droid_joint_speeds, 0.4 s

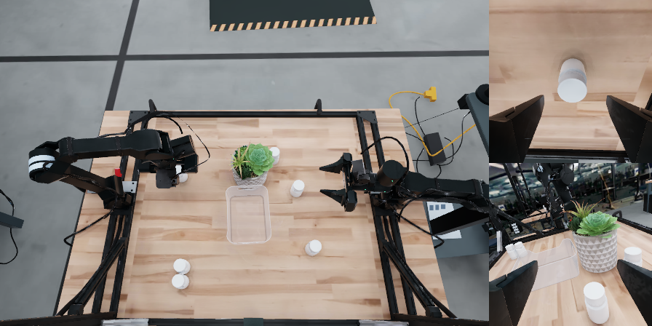R joints -6 9 3 -2 -1 13, 25 -219 171, 10 99 -10, 97 -12 -23, 80. L joints 19 78 53 -63 -9 108, 91 264 111, 18 -2 -98, 1 100 -2, 61. Camera -317 17 1045, 42 1 -91, 0 -100 -1

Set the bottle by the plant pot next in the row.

[0.00, 0.00, 0.00, 0.00, 0.00, 0.00, 0.00, 0.02, 0.01, -0.04, 0.05, 0.00, 0.02, 0.22]
